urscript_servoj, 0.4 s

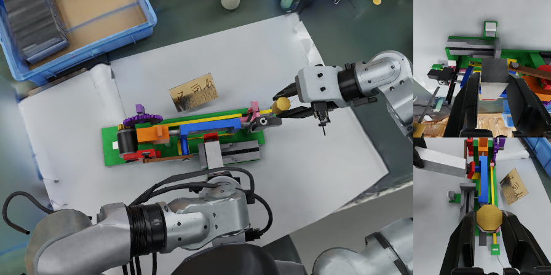R joints -91 -95 82 5 69 -1 73, 275 -165 204, 12 78 -61, 99 -15 0, 24. L joints -142 37 -97 -31 -19 8 -66, 184 -26 172, 25 -5 -97, 16 99 -1, 26. Camera 155 4 824, 17 -5 -98, -30 -95 0
servoj([-1.5941, -1.6581, 1.4378, 0.0902, 1.1966, -0.0230, 1.2782]) # right
rq_move(180) # right
servoj([-2.4806, 0.6402, -1.6943, -0.5474, -0.3258, 0.1416, -1.1553]) # left
rq_move(174) # left

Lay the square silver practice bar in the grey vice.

rq_move(255) # right
servoj([-2.4834, 0.6126, -1.6975, -0.5528, -0.3200, 0.1731, -1.1406]) # left
rq_move(255) # left
